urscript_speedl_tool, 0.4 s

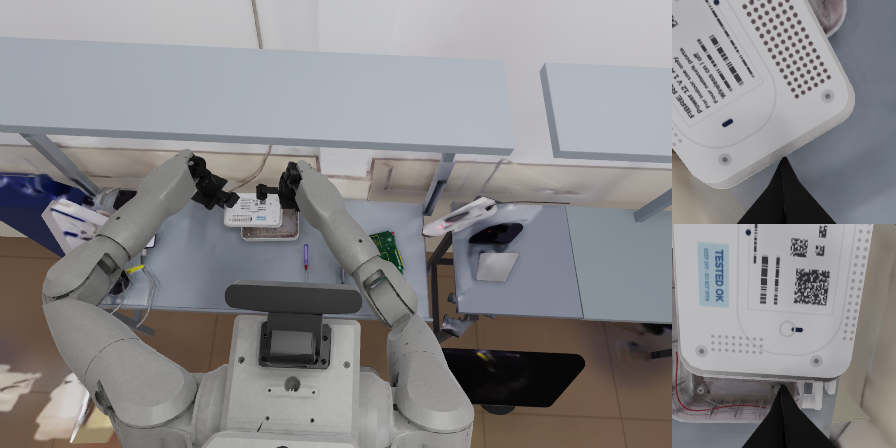R -132 1309 607, -25 97 -1, -9 -1 100, 0. L -337 1306 602, 21 97 -15, -51 -2 -86, 0. Camera 1372, 2 92 38, 100 -2 0

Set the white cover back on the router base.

speedl(in_tool([-0.082, -0.040, -0.024, 0.04, 0.01, -0.08]), a=5) # right
rq_move(255) # right
speedl(in_tool([0.096, -0.004, 0.029, 0.02, -0.01, -0.07]), a=5) # left
rq_move(255) # left
